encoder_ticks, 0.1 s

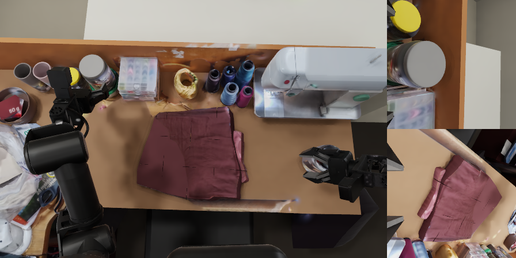R joints -7 -97 48 -108 -8 -36 24, 273 -294 183, 14 69 -71, 86 27 43, 59. L joints -7 13 15 -121 -4 73 -23, 511 372 195, 79 0 -61, 0 -100 0, 107. Camera 195 38 993, 22 0 -98, 2 -100 0
1973,944,2591,818,1959,1644,2316,59,1964,2191,2220,672,1999,2874,1787,107

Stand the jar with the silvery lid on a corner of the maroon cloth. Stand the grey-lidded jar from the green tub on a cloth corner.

2017,864,2694,862,1791,1591,2221,80,1964,2191,2220,672,1999,2874,1787,107
